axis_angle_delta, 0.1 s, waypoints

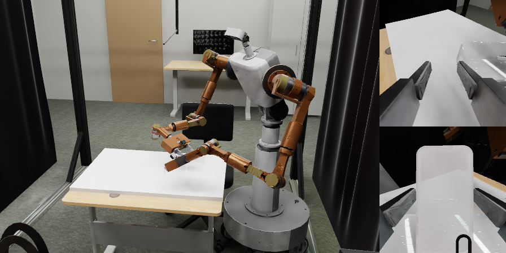R 344 -14 104, -44 83 -35, 88 47 1, 73. L 491 87 102, 39 -72 -57, -88 -48 1, 33. Camera 940 1610 902, -33 -88 -34, -94 35 0

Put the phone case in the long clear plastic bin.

right position: 0.0 -0.7 -1.8; rotation: -0.73 0.12 -0.68 0.6; gripper: 6.0
left position: 0.0 0.0 0.2; rotation: -0.80 -0.40 0.44 0.4; gripper: 3.2
